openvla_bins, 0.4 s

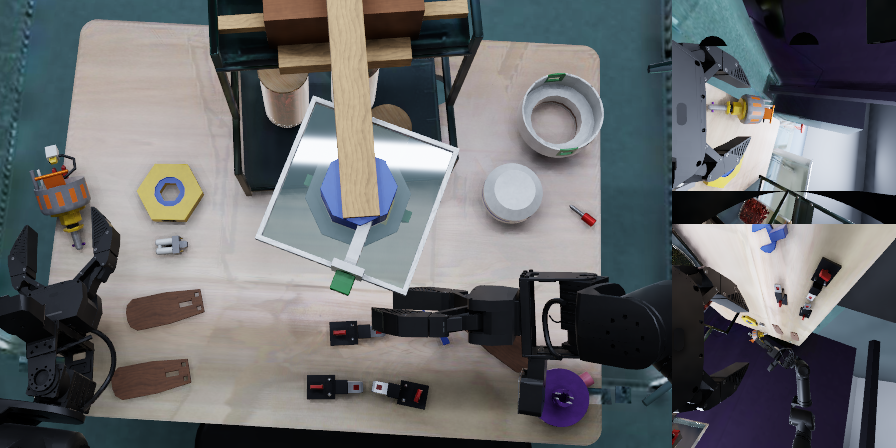R 51 106 1057, -95 -2 32, -32 15 -93, 97. L -381 -11 1170, -17 -85 50, 96 -26 -12, 95. Camera 1206, 0 -20 -98

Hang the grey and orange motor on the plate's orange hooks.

124 124 143 145 128 88 230 128 128 128 128 128 128 223
